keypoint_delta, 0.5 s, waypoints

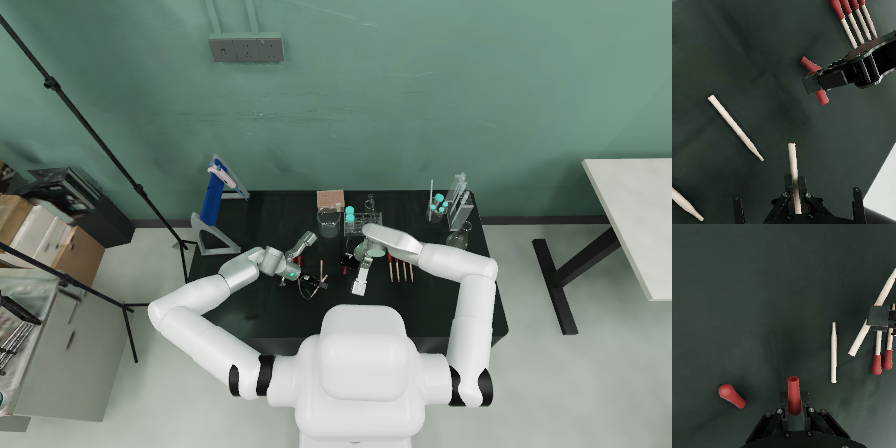R 24 1221 566, -38 92 8, -92 -38 7, 13. L -73 1218 499, 58 82 3, 73 -49 -48, 5. Camera 1283, -1 85 53, 100 1 0

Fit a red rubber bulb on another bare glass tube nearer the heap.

R509512469453477534483480542 L499513506516477452530477450
